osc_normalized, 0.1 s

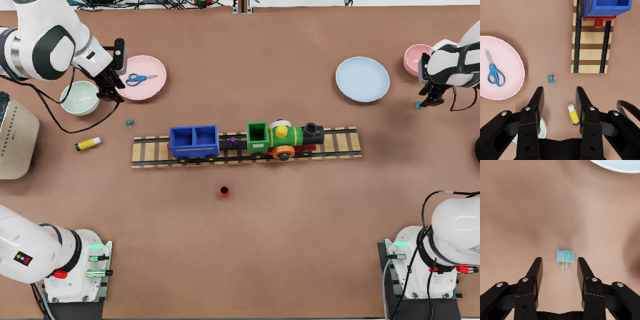R 505 -625 61, 0 2 -100, 99 -15 0, 44. L 430 371 238, 0 -13 -99, -100 -5 0, 43. Camera -94 16 1035, 36 1 -93, -1 -100 -1

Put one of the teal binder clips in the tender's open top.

[0.000, 0.000, -0.007, 0.001, 0.005, -0.002, 0.00, 0.000, 0.002, 0.003, 0.000, 0.000, 0.000, 0.00]
